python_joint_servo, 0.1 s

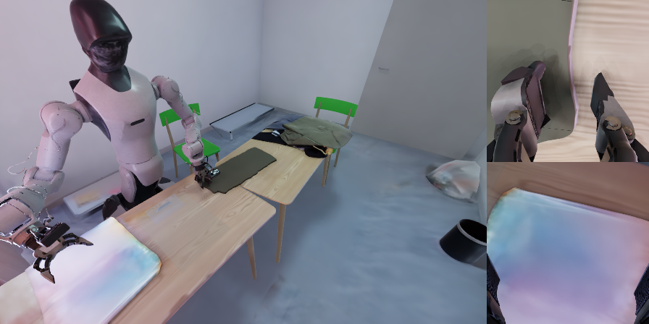R joints -87 -56 120 -98 -40 -39 60, 453 -446 202, 75 31 -58, 37 -93 -2, 121. L joints 82 -63 -57 -110 68 39 -79, 320 188 27, 24 1 -97, 3 -100 0, 38. Camera 1085 -354 854, -53 62 -59, 76 65 0
right.servo_j([-1.514, -0.973, 2.097, -1.713, -0.697, -0.679, 1.049])
right.gripper.move(0.121)
left.servo_j([1.430, -1.092, -0.999, -1.925, 1.191, 0.675, -1.373])
left.gripper.move(0.038)

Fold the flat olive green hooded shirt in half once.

left.gripper.move(0.032)
